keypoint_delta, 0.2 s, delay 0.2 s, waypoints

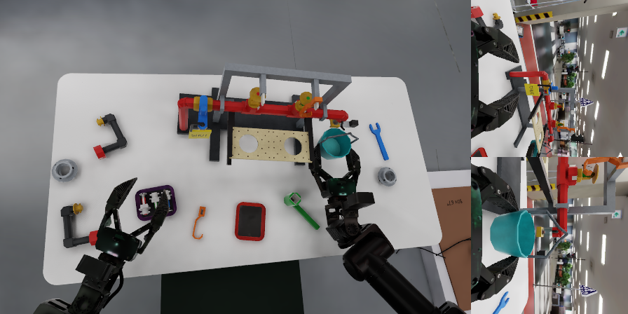R 411 755 260, -1 4 100, 100 -1 1, 83. L -86 670 107, 36 10 93, 93 1 -37, 65. Camera 850, 16 95 25, 99 -16 0

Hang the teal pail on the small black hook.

R491510510529486502480488498 L501501499504499500495500502
